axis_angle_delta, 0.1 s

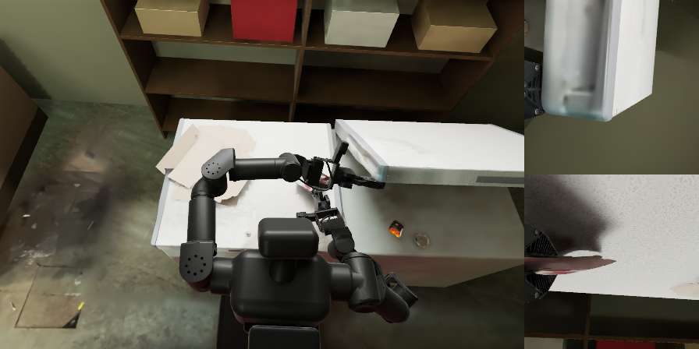R 485 -149 129, 89 23 -39, 38 10 92, 15. L 359 -347 405, -7 -99 -13, -74 -4 67, 0. Camera -159 48 1347, 49 3 -87, 7 -100 1

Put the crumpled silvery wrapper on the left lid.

right position: -0.1 0.0 -0.5; rotation: -0.25 0.97 0.00 4.8; gripper: 5.3
left position: 1.8 0.3 1.3; rotation: -0.60 -0.15 0.79 2.5
